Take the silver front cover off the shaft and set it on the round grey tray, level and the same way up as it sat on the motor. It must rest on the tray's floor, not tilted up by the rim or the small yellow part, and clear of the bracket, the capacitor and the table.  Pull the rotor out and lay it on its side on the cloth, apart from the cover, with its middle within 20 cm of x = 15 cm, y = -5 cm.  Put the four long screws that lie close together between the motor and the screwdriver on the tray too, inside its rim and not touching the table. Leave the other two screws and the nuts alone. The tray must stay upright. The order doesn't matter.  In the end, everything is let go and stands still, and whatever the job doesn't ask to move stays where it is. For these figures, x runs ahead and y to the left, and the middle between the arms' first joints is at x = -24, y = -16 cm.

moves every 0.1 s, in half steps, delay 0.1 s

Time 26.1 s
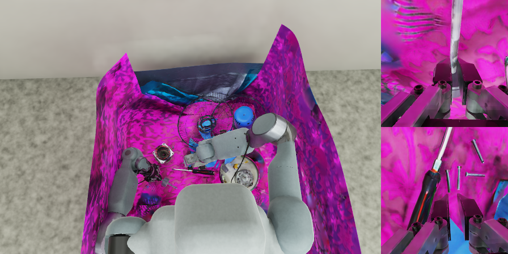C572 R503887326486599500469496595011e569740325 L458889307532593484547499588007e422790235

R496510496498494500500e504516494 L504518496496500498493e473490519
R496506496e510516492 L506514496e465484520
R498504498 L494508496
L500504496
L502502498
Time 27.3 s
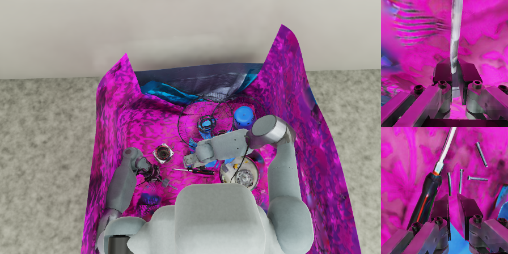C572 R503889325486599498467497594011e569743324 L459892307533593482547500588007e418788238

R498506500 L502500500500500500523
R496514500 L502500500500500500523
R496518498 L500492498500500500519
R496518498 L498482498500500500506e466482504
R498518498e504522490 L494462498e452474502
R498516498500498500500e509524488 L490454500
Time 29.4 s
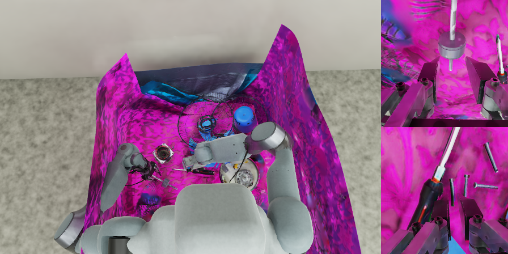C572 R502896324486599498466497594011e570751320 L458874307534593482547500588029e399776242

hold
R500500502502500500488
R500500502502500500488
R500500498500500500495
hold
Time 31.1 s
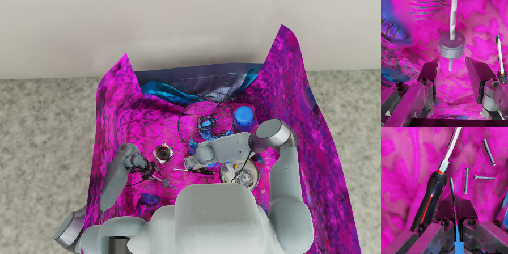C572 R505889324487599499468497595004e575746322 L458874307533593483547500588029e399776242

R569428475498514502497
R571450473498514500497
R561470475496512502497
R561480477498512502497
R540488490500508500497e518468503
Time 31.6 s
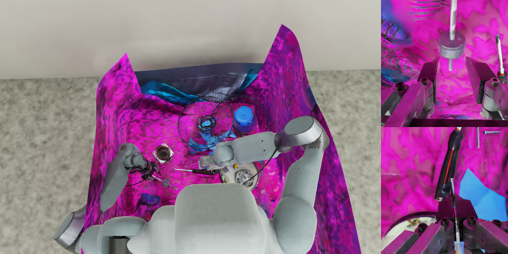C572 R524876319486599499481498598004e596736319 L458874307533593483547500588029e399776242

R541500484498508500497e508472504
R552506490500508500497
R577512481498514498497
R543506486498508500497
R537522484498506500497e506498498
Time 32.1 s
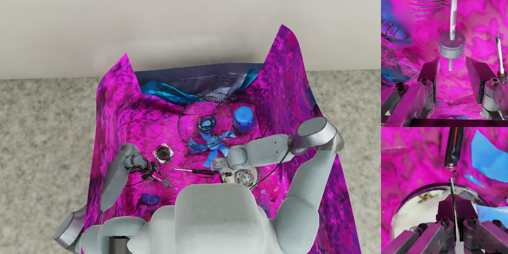C572 R537877315487599499490500599004e603732317 L458874307533593483547500588029e399776242

R539536488500508502497e502506498
R554544490500510498497
R534526496498506498497
R516526497
R508532502500502502497
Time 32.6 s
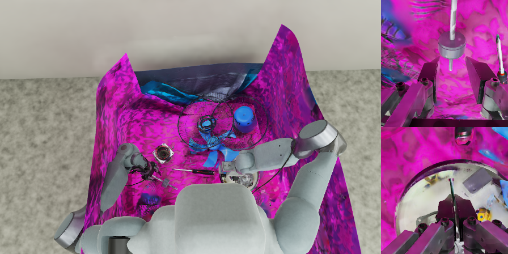C572 R544884312486599498495501600004e605734315 L458874307533593482547500588029e399776242

R510534500
R510528502e482512505
R506522502e480508509
R506518502502502498497
R506516504
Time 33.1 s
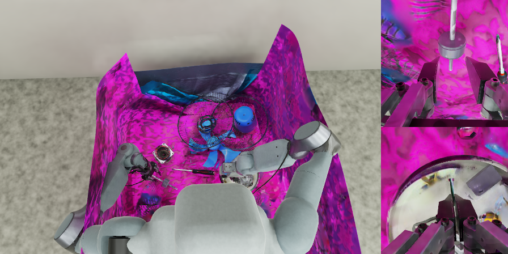C572 R545891312486599498496501600004e602737316 L458874307533593482547500588029e399776242

R504516500
R504516504
R502514504
R502508502
hold
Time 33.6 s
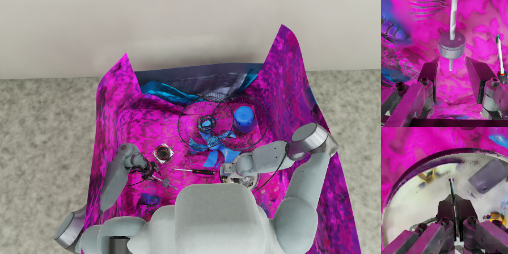C572 R546894312486599499497501600004e601740315 L458874307533593482547500588029e399776242

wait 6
R500500502500500500514
R500500500500500500510
R500500500500500500507
hold
hold
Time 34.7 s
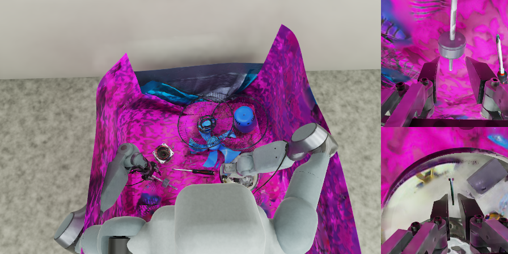C572 R546894312486599499497501600013e602739315 L458874307533593482547500588029e399776242

hold
R498488500
R498474500
R490450506
R482434509500498500500
R453430516500494502500
R433432523500494502500
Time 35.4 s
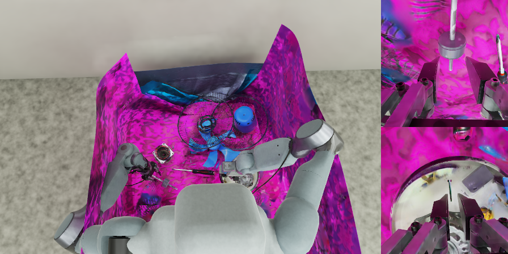C572 R544885313487599499495501600013e602733317 L458874307533593482547500588029e399776242

R423452527502492502500
R427470527502492500500e442482533
R435482523502494500500e436484533
R438494533504492500500
R439506531502494498500
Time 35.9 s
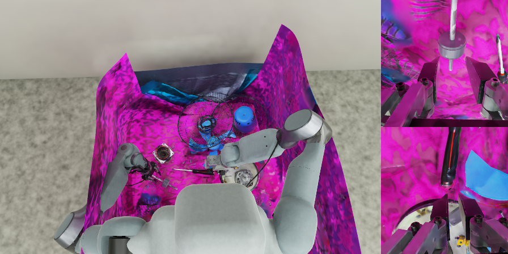C572 R526876318486599498489500599013e591728323 L458874307533593482547500588029e399776242

R435510529502494500500
R435518527502494500500
R441526525502494500500
R445524524
R465518518500498500500
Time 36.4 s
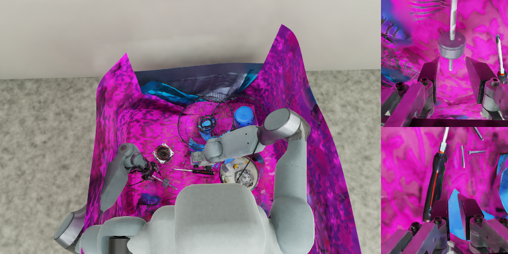C572 R510880324486599499483499599013e577733326 L458874307533593482547500588029e399776242

R475518515500498500500
R479522513502498500500
R482522507502498500500
R486518505500498500500
R488516507
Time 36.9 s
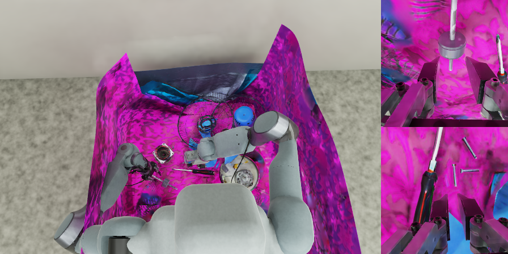C572 R503885327486599499480499598013e570738326 L458874307533593482547500588029e399776242

R490514508500498498500
R492512506
R492510506e502520492
R494512506502498500500e506522492
R494508502
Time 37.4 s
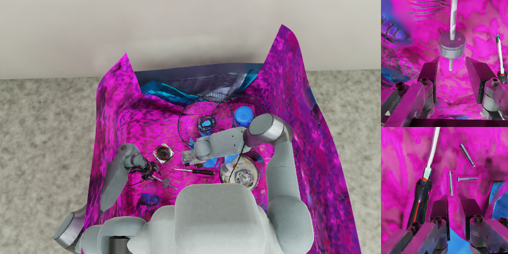C572 R501888328486599499479498598013e567741325 L458874307533593482547500588029e399776242

R496502502
R496500502
hold
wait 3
R496510500
R496520500
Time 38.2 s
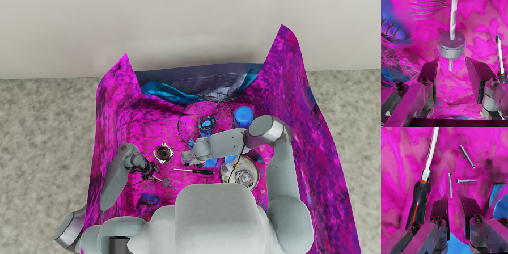C572 R500889328486599499479498598013e567743324 L458874307533593482547500588029e399776242

R496522498
R500518500
R500516500e506522490
R502516498e509522488
R500516498
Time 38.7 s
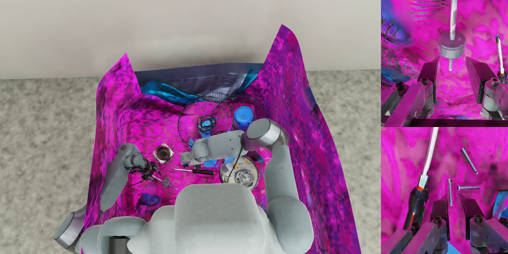C572 R499894328486599499478498598013e565747323 L458874307533593482547500588029e399776242

R500512502
R498506502
hold
hold
hold
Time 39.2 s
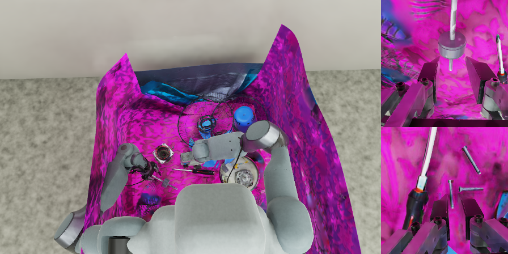C572 R499896328486599499479498598013e565749322 L458874307533593482547500588029e399776242

R500500498500498500487
R500500498500498500487
R502500500500500500494
hold
hold
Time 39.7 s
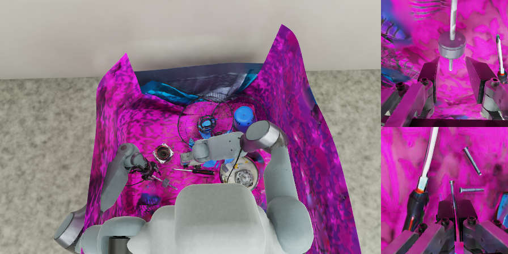C572 R499896328486599499478498598003e566748322 L458874307533593482547500588029e399776242

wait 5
R502488500
R504478500
R514454497
R522438493500502500497
R541430482498504500497e572454509
R553428472498506502497e582450504
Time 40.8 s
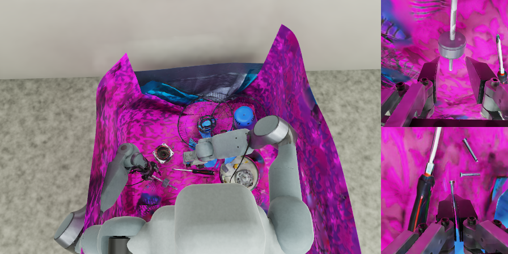C572 R504886327487599499480498598003e573742324 L458874307533593482547500588029e399776242

R560446467498508502497
R558464467498506500497
R556478466498506500497
R557486471498506500497e534466498
R563494471498506500497e528466499
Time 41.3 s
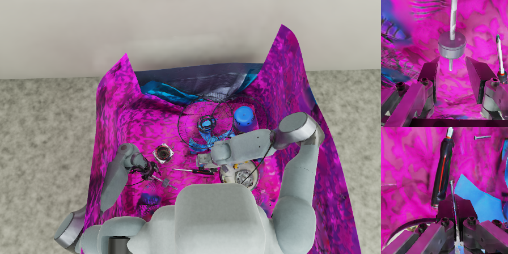C572 R519876320486599499487499599003e590734322 L458874307533593482547500588029e399776242

R565496475500504498497
R567506471498506498497
R563512471498506500497
R561514475498506500497e524490491
R553530472498506500497e510502494
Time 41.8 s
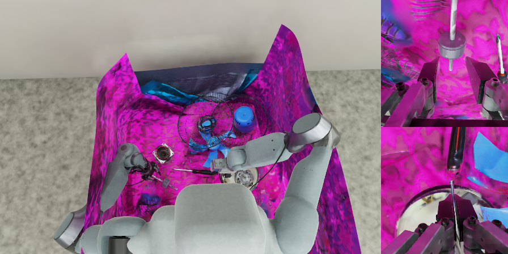C572 R537878312486599499493501600003e599730320 L458874307533593482547500588029e399776242

R547540482500504500497
R543544484500504498497
R529542489
R512536497
R508532500500502500497
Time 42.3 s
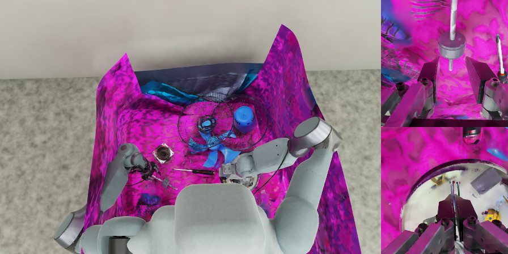C572 R544886309486599499496501600003e601733318 L458874307533593482547500588029e399776242

R506526500
R506522500
R502518500
R502516500
R502516500
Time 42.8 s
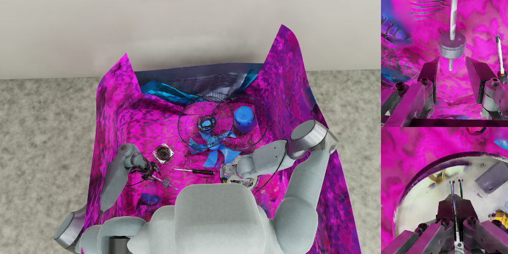C572 R546892309486599499497501600003e600737317 L458874307533593482547500588029e399776242

R502516500
R502512500
R500506500
hold
hold
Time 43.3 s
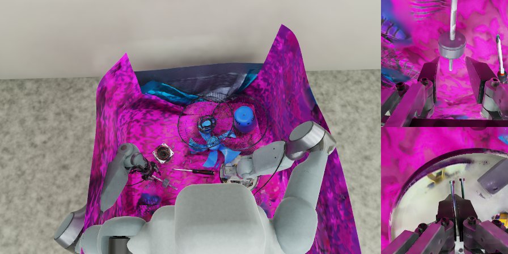C572 R546894309486599499497501600003e599739317 L458874307533593482547500588029e399776242

hold
hold
hold
R500500500500500500514
R500500500500500500511
R500500500500500500508
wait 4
R500488500
R498474500
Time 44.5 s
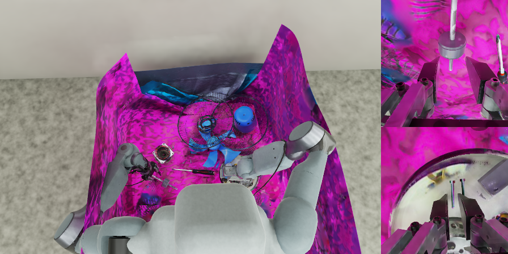C572 R546894308486599499497501600013e600738317 L458874307533593482547500588029e399776242

R494452506500506500500
R490438510498510500500
R473438515498520500500
R461444518496528500500
R453456520496532502500
